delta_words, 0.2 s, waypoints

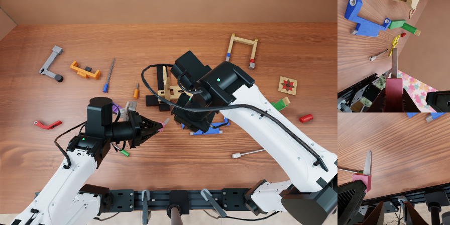R 39 578 155, -28 95 -11, 86 20 -47, 21. L -34 630 158, 91 37 20, 26 -86 43, 13. Camera 787, 0 95 31, 100 0 0

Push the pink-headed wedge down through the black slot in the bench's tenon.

R right 12 down 3 near 8 tipaway 12 ccw 4 tipright 6 open 1 L left 12 up 13 away 20 tipnear 9 ccw 6 tipleft 1 close 13
